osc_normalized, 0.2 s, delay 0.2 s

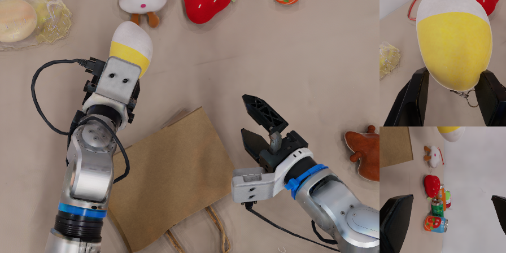R 373 -98 167, 87 44 -23, 25 2 97, 79. L 498 73 118, 84 -27 -47, -43 -86 -28, 39. Camera 141 23 817, 34 -6 -94, -17 -99 0

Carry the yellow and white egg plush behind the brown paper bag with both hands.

[0.000, 0.000, 0.000, 0.006, -0.001, 0.001, -0.93, -0.012, 0.012, -0.107, -0.082, 0.084, 0.092, 0.70]
